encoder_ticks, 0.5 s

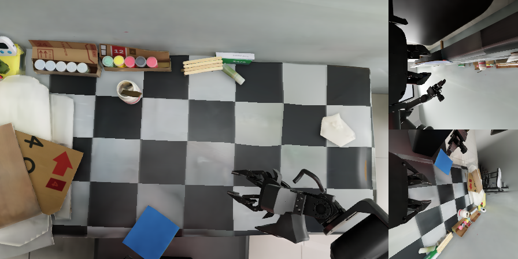R joints 55 -57 -5 -134 -14 14 35, 210 -179 165, 24 72 -66, 95 -32 0, 40. L joints 24 34 -87 -63 126 -39 -81, -15 123 13, 74 -67 -2, -5 -9 99, 46. Camera 306 -57 862, 6 -4 -100, -8 -100 4
2668,1398,1993,528,1885,2206,2447,40,2325,2435,1063,1334,3480,1600,1131,46

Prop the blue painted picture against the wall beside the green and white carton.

2662,1397,1999,525,1886,2212,2445,40,2298,2354,1078,1500,3525,1725,1029,46
